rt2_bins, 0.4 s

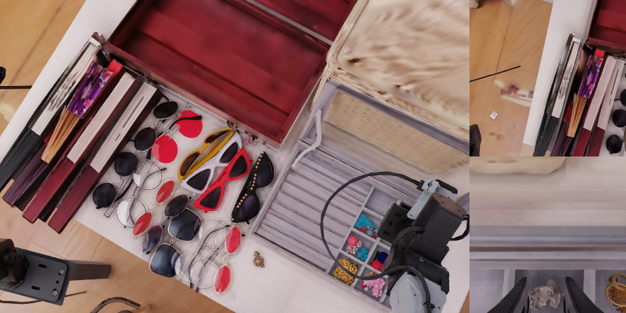R 349 -344 29, 50 -5 -86, -11 -99 0, 26. L 272 372 317, 51 5 -86, 10 -100 0, 98. Camera 139 -82 1093, 18 7 -98, 35 -94 0

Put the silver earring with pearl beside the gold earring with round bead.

0 128 128 126 128 129 127 186 128 128 128 128 128 128 0
